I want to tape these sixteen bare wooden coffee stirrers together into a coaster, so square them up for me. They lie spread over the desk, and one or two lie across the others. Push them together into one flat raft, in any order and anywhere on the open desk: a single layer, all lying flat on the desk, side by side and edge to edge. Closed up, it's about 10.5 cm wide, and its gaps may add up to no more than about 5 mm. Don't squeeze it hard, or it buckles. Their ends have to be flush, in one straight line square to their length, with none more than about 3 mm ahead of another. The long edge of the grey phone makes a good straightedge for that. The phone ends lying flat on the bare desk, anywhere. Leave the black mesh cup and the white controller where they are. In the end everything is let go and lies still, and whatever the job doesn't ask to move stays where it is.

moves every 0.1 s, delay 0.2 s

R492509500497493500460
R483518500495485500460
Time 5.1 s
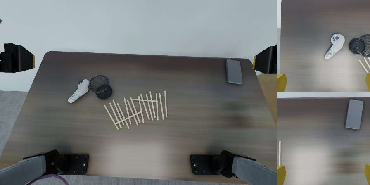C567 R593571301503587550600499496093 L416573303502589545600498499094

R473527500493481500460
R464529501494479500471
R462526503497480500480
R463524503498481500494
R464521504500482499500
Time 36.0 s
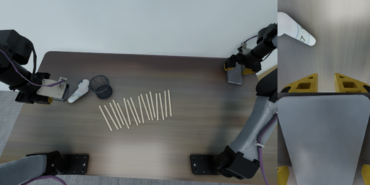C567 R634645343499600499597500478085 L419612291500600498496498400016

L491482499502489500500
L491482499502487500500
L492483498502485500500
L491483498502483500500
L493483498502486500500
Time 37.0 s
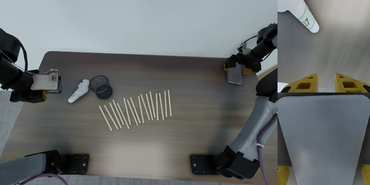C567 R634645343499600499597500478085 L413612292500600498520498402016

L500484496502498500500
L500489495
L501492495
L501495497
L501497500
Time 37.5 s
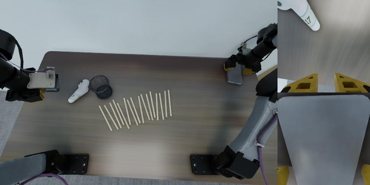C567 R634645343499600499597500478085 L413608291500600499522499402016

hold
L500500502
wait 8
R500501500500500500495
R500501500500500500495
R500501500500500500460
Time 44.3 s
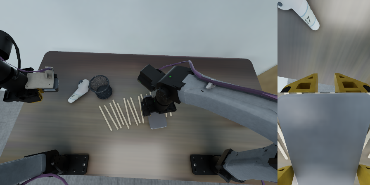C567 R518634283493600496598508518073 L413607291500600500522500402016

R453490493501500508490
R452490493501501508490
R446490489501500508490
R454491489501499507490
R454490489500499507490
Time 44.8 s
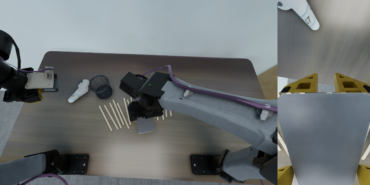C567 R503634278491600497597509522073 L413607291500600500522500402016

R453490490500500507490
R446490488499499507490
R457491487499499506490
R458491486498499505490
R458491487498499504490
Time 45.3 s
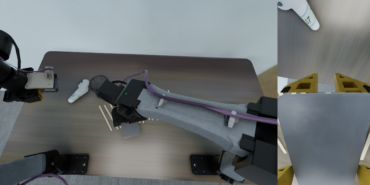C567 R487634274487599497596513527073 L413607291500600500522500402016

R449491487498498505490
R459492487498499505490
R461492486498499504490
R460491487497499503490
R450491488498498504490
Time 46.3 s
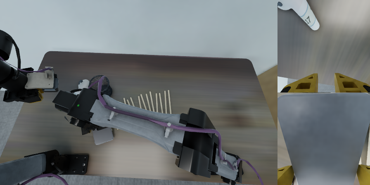C567 R459633270485599496593516533073 L413607291500600500522500402016

R483506486496496502490
R483506488496496503490
R484507491497496504490
R488506491497497503490
R489501491498497504490
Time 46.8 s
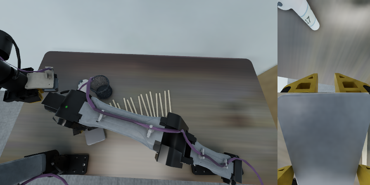C567 R453638269484599495592517534073 L413607291500600500522500402016

R489503491498497504490
R489505491498497504490
R492505491498497504490
R493504491498497504490
R492499491498498505490
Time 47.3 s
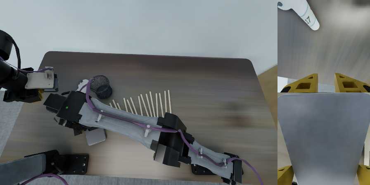C567 R453640269486599494593515535073 L413607291500600500522500402016

R489489492499498508490
R491487492499498508490
R491486492499498508490
R490487493500498507490
R490487494500498507490
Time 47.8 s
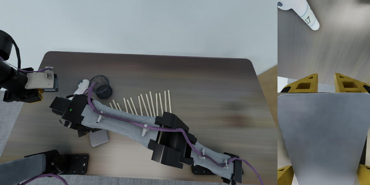C567 R455644267487599493593514535073 L413607291500600500522500402016

R490487494499498507490
R490487494499498506490
R489487494500498506490
R489487494500498506490
R489487494500498507490
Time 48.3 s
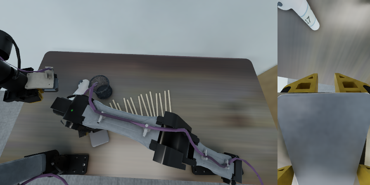C567 R456644267487599493592515535073 L413607291500600500522500402016

R490487494500498506490
R490488495500498506490
R492488497500499505490
R494489500500500504490
R497490502
R499491503
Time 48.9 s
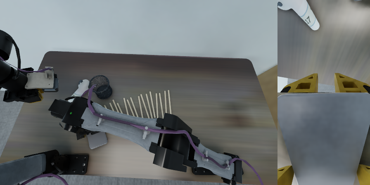C567 R453643265483598492591518537073 L413607291500600500522500402016

R500494503
R500497502
R501500502
R501501502
R501501502
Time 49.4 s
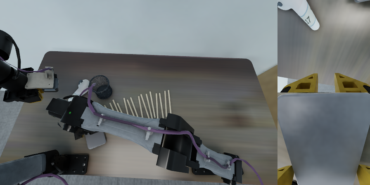C567 R453641265481598492591520537073 L413607291500600500522500402016

hold
R500508500499500499490
R500516499498499498490
R503520500498500498490
R505525501499501497490
R510525503500502496490
R514519506500504495490
R519516508501506494490
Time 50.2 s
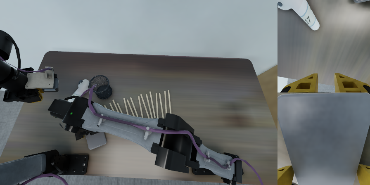C567 R453643265482598491591520537073 L413607291500600500522500402016

R524517510502508491490
R531519513503510489490
R535520515504512487490
R540520516503511487490
R541519517503510488490
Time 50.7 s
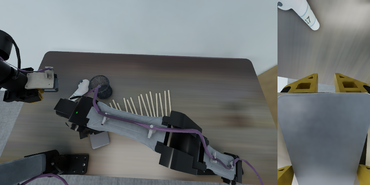C567 R459643266484598492593518532073 L413607291500600500522500402016

R543519516503507490490
R543518515503505492490
R542518514502504493490
R539517514502502494490
R538517514502501494490
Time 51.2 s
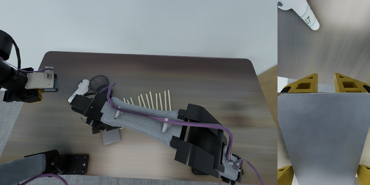C567 R472644270489599494596512524073 L413607291500600500522500402016

R538517513502500494490
R539516512502500494490
R540516511502499494490
R540516511502499494490
R540516511502499495490
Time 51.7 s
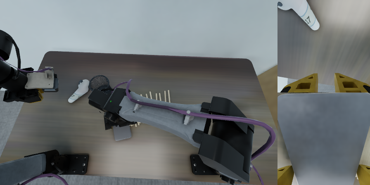C567 R484644274489599495597512523073 L413607291500600500522500402016

R540516511502499495490
R541516511501499494490
R540516511501499494490
R540515510501499494490
R541516508501498494490
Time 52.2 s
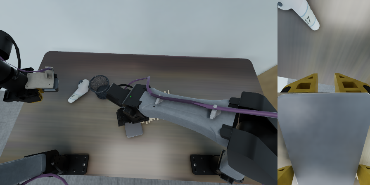C567 R496644277488599496597513522073 L413607291500600500522500402016

R542515508500498494490
R542515508500498494490
R542515508500498494490
R539515505500498494490
R537515504499498493490
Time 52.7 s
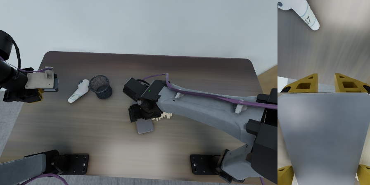C567 R509644281488599497597513522073 L413607291500600500522500402016

R531515502499498493490
R528515501499498493490
R521509499499498493490
R515503497498499493490
R508496496499499492490
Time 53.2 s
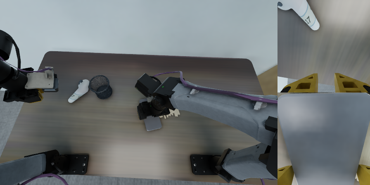C567 R516644283488599497596513523073 L413607291500600500522500402016

R504490495500500490490
R500481496502500488490
R498476497504500487490
R503484496504478488490
R510494496503456489490
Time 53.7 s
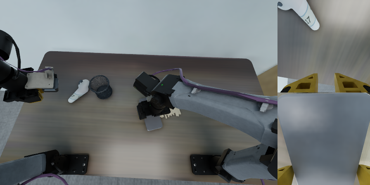C567 R514638283491600499596509526073 L413607291500600500522500402016

R515502497503437489490
R513503498503426491490
R512502509502437493490
R512502518502451493490
R514502531501465494490
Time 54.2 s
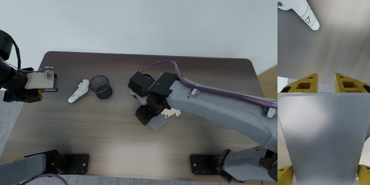C567 R514636282495600499563504578073 L413607291500600500522500402016

R517506541501473493490
R518511537499479491490
R519516535498480490490
R519516534497479490490
R518515530496482491490
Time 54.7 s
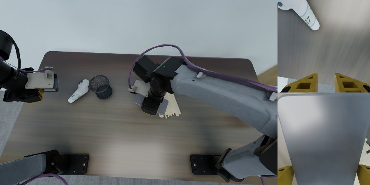C567 R517633296493600503535500594073 L413607291500600500522500402016

R519515534497482492490
R519515535496482491490
R517516530496483491490
R518517532495483491490
R520518531495482491490
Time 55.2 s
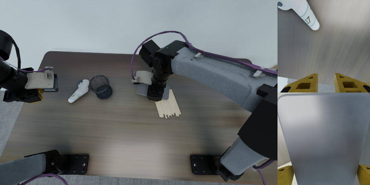C567 R520632312493600504516497599073 L413607291500600500522500402016

R519518527494483492490
R518524523494484492490
R517528516493484492490
R514531512493485492490
R513531508493487492490
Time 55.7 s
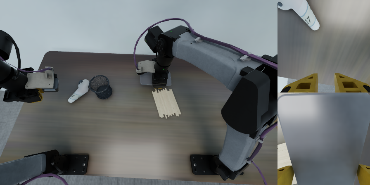C567 R523633325493600505498495600073 L413607291500600500522500402016

R512529506494488492490
R511527504494489493490
R511526504494490493490
R511527504494491493490
R511527503494492493490
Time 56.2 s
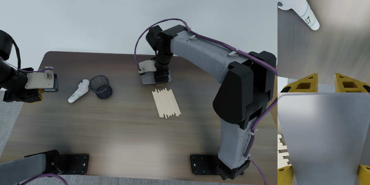C567 R524636330494600504483495598073 L413607291500600500522500402016

R511528499494494493490
R511529497494496493490
R510527497494498494490
R510526497494499494490
R510527497494500494490
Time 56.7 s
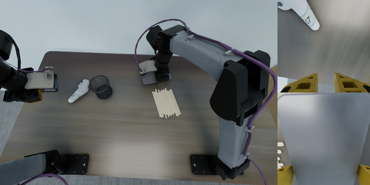C567 R525638331494600503476495597073 L413607291500600500522500402016

R509526496494500494490
R509526496494500494490
R509526496494500494490
R508523497495500494490
R507515497497500496490
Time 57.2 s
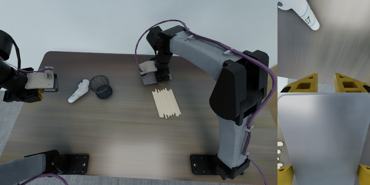C567 R525641331496600501476498597073 L413607291500600500522500402016

R504505499
R502499499
R500499498
R500499498
R500499498
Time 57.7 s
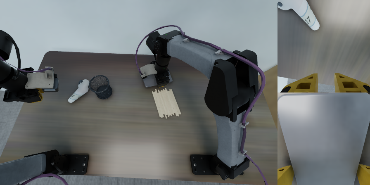C567 R527645331499600499476501597073 L413607291500600500522500402016

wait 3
R500499498
hold
hold
R501498495501500500490
R502498492503501500490
R503497489504501501490
R504497487505501502490
R502497488505501502490
R500497489505501502490
R497497491505501502490
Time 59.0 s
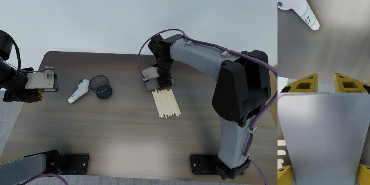C567 R531645325500600500476500597073 L413607291500600500522500402016

R496497491504501502490
R496497490504501502490
R497496490504501502490
R497497488504501502490
R497496489504501502490
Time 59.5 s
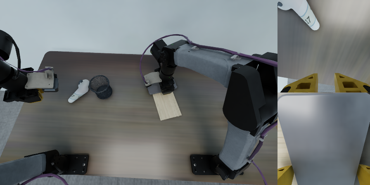C567 R532645319500600501476500597073 L413607291500600500522500402016

R497497490504502502490
R496496492504502502490
R496496494504502502490
R495496496504501502490
R495496499504501502490
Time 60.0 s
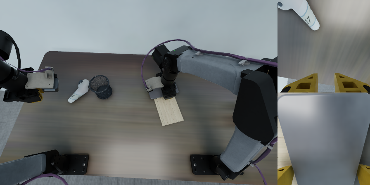C567 R533645314500600501476500597073 L413607291500600500522500402016

R495496501504501502490
R493496508503501502490
R492496514502501502490
R490494519
R489493523500501501490
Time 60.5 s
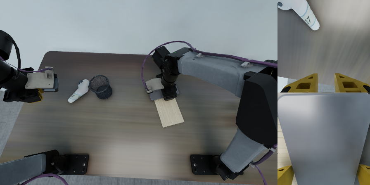C567 R533645313500600501476499597073 L413607291500600500522500402016

R491495519
R495498512497501500490
R498502507496501499490
R499504508496501499490
R498505510496500500490
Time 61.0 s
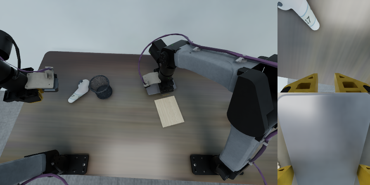C567 R530642319500600502476498597073 L413607291500600500522500402016

R498506509
R498505508
R497504506
R496503505
R496502504
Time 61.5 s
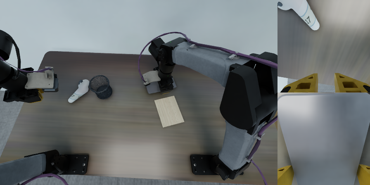C567 R530644321501600499476501597073 L413607291500600500522500402016

R497502504
R497502504
R497502503
R497501501
R498500499
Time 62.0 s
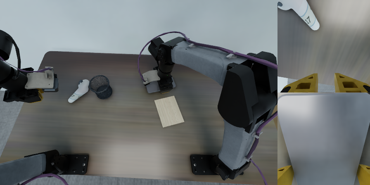C567 R530644323501600499476501597073 L413607291500600500522500402016

R498500499
hold
hold
hold
hold
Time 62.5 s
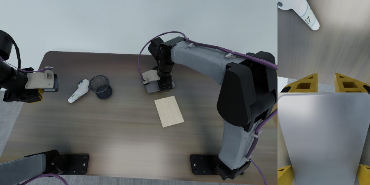C567 R530644322500600498476501597073 L413607291500600500522500402016

R500498500500500499516
R500497500500500499516
R500493500500501499515
R501491499
R502479498
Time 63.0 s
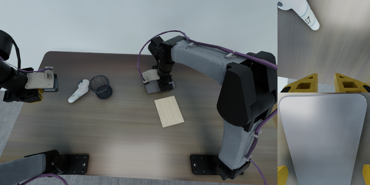C567 R529643323499600499476501597088 L413607291500600500522500402016

R502468497
R502459497
R503455495
R504459493
R505466492
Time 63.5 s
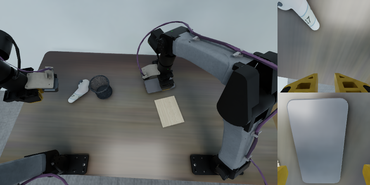C567 R528633325499600499476501597088 L413607291500600500522500402016

R505478491
R505485492
R504489494
R502490496
R501490498
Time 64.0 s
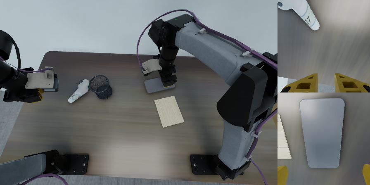C567 R529627323501600497476503597088 L413607291500600500522500402016

R501490498
R501490499
R501491499
R501493499
R501497499
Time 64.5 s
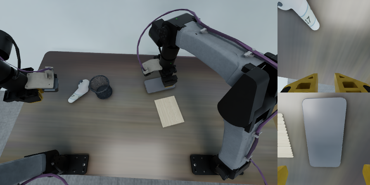C567 R529625323500600497476503597088 L413607291500600500522500402016

R502502499
R502504500
R502504500
R502504499
R501504499
R501504499
R501503500
R501503500
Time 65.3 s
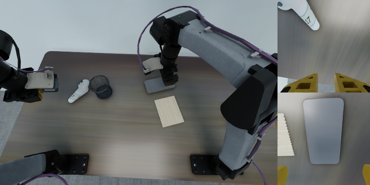C567 R529624323500600499477501597088 L413607291500600500522500402016

R500502500
R500502500
hold
hold
hold
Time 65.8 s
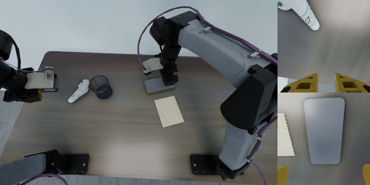C567 R529624323500600498477502597088 L413607291500600500522500402016

hold
hold
hold
hold
hold
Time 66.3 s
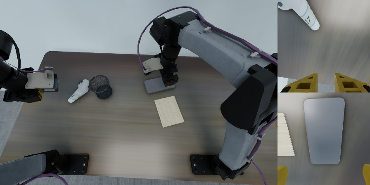C567 R529624323500600498477502597088 L413607291500600500522500402016

hold
hold
hold
